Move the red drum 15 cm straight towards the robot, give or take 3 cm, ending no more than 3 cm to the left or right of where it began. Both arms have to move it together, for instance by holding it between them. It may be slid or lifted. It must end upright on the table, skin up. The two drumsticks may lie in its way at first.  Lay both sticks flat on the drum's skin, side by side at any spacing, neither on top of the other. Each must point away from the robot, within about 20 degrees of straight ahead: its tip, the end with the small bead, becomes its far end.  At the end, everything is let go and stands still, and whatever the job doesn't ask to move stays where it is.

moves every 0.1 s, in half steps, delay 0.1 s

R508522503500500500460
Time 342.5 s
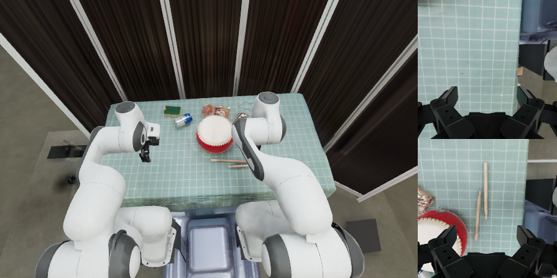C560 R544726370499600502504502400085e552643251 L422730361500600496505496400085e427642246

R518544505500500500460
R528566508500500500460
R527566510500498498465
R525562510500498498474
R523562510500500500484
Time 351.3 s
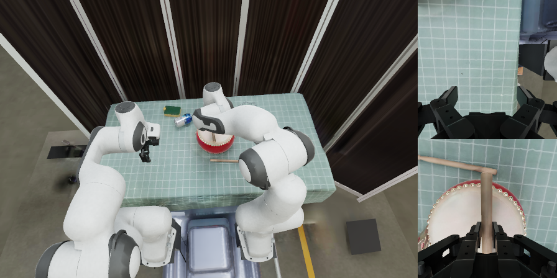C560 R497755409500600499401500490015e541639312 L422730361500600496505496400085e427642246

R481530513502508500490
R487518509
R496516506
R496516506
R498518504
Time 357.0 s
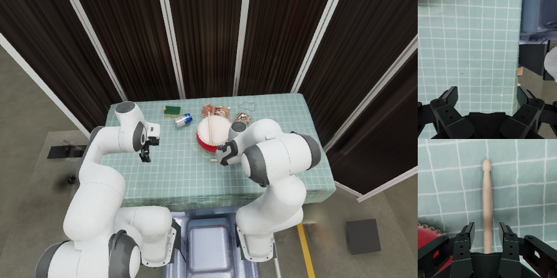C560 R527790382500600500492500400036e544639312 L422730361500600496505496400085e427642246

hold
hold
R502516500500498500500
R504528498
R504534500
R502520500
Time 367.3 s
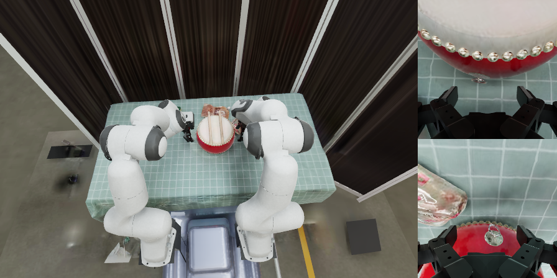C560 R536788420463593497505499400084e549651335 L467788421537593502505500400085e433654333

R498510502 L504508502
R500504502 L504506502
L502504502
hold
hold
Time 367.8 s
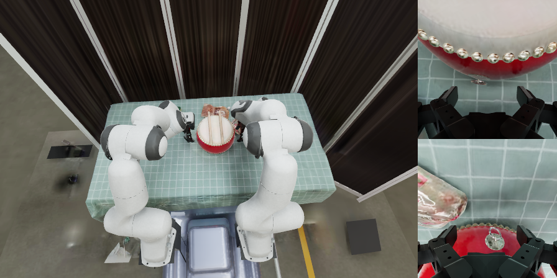C560 R535790421463593498505499400084e549652336 L467789421537593502505500400085e433654334

hold
hold
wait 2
R492500499 L508500501
R486500499 L516500501
R482502499 L520500501
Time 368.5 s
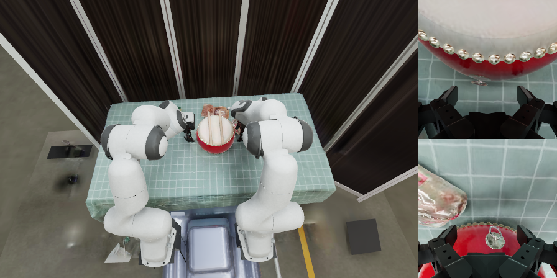C560 R535789421463593498505500400084e549652336 L468789422537593502505500400085e433654334

R484502499 L518502501
R486502497 L514502501
R486500497 L516500501
R482500497 L520500501
R478500497 L524500502
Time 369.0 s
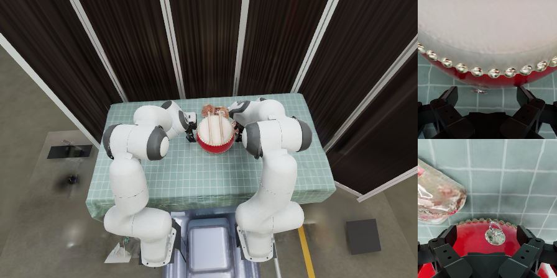C560 R532790420463593498505500400084e548651336 L471790421537593502504500400085e434655334

R478494497 L524494504
R478490497 L522486503
R478480495 L520476503
R478474495 L520468503
R479472485 L520466495
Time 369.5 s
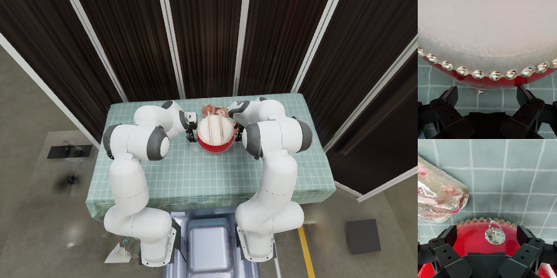C560 R532788421464593499504501400084e548651335 L471789421536593502504500400085e434654333

R479476479 L521468491
R481484461 L522476473
R479486448 L523480459
R481492433 L524484441
R481494427 L524486436
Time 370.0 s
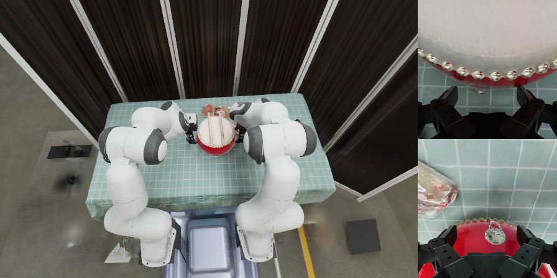C560 R533784414464593499504500400084e549646328 L471785414536593501504500400085e434650328

R480496445 L523488457
R482496445 L523488457
R480494439 L523486449
R480496435 L524486445
R480494435 L524484445
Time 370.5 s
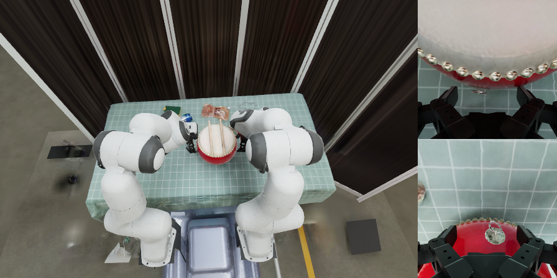C560 R534784399464593499504500400084e549642319 L472785399536593501504500400085e434645320

R480494435 L524486447
R481496433 L524490445
R480496445 L523490457
R480500469 L521492481
R480506477 L521494489
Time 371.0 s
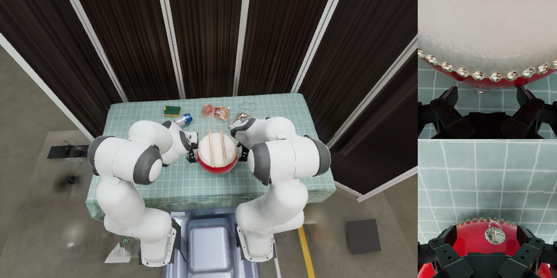C560 R534784385464593499504500400084e549638310 L473785385536593501504500400085e434641312

R479508487 L522498497
R479510491 L522500501
R478512495 L522504505
R478512497 L522504507
R478512497 L521504509
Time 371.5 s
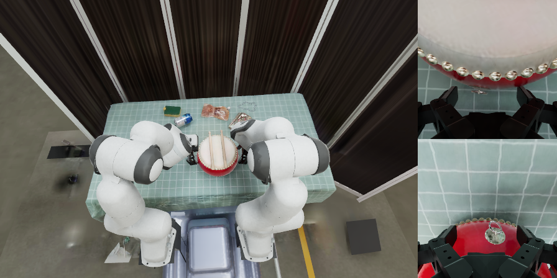C560 R535787383464593499504500400084e549639311 L473788383536593502504500400085e435642313

R478510497 L520502507
R478508495 L520500507
R476506496 L520498507
R484502495 L512498507
R488500495498496504500 L506498506
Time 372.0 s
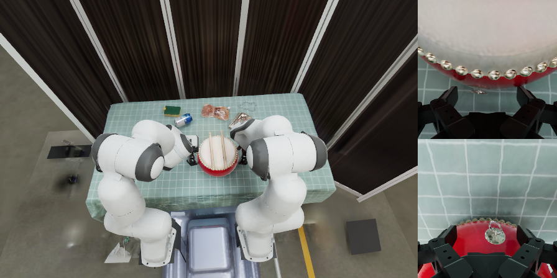C560 R535789383464593499504501400084e549639314 L473790383536593502505500400085e435642315

R490498495 L504496506
R494500496 L500496506
R500500498 L496498502
R506500498 L490498501
R510500501 L488498499
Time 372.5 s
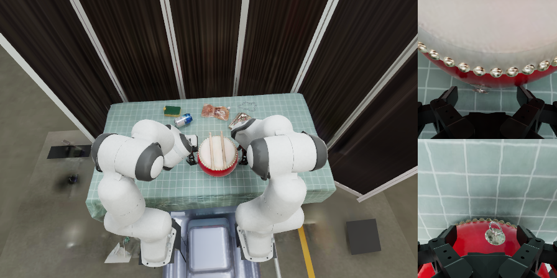C560 R535790383463593498505500400084e549640314 L473790384537593502505500400085e435643315

R508500503 L492498497
L498498498
L500498498
hold
hold
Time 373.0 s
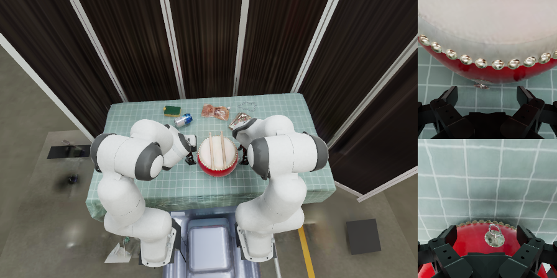C560 R536789383463593498505500400084e549640314 L471790384537593502505500400085e434642315

hold
hold
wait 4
R522494499 L478492501
R546486499 L454486501
R558454498 L442456500
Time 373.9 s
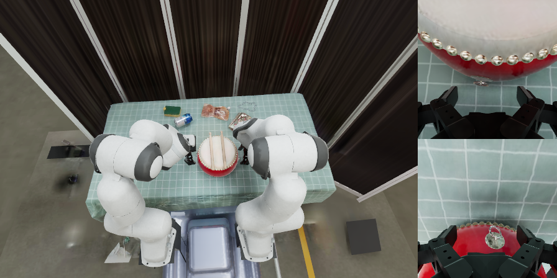C560 R539789383463593498505500400084e550639313 L469789384537593502505500400085e434642312

R552426498 L448430498
R534404496 L464408498
R526404494 L472406496
R518428493 L480430499
R514448495 L486450499
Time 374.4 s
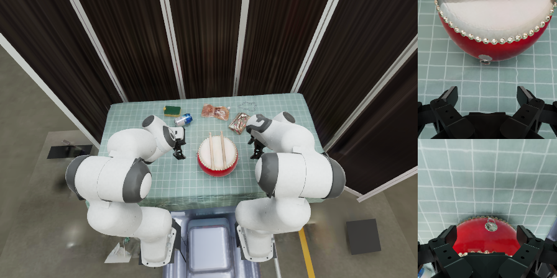C560 R550769383463593498505500400084e552635296 L458769384537593503505501400085e429636295

R506480496 L494482500
R502494500 L498496502
hold
hold
hold
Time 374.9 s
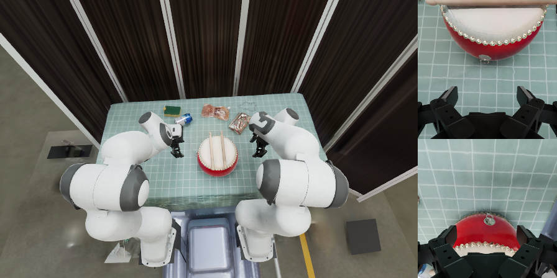C560 R551764383463593497505499400084e552635291 L456764384537593502505500400085e428635290

hold
hold
hold
hold
hold
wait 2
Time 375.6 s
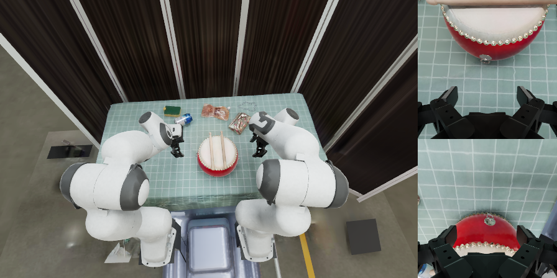C560 R551764383463593498505500400084e552635292 L456765384537593502505500400085e428635290

hold
hold
hold
hold
hold
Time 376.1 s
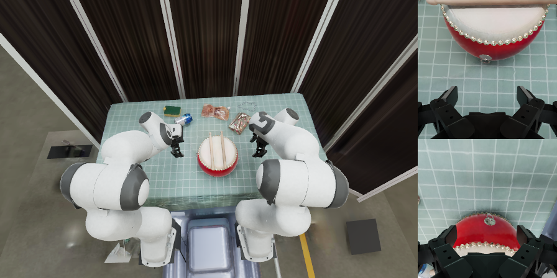C560 R551764383463593498505500400084e552635292 L456765385537593502505500400085e428635290

hold
hold
hold
hold
hold
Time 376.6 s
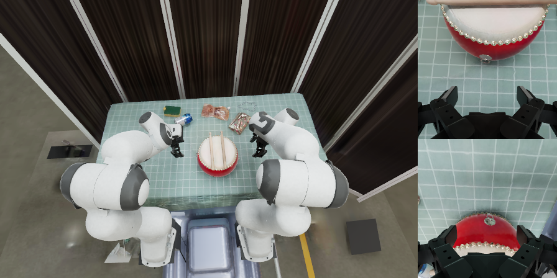C560 R551764383463593498505500400084e552635292 L456765385537593502505500400085e428635290

done
